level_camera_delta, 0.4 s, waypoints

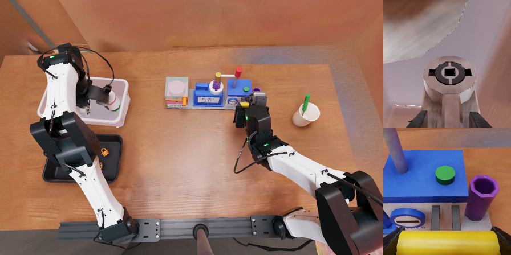R 196 688 343, 5 49 87, 100 -1 -5, 63. L -422 711 372, -33 94 -2, 1 -2 -100, 31. Camera 801, -1 94 35, 100 1 0

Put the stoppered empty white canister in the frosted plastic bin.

R499492521503500501459 L508467503501499494501
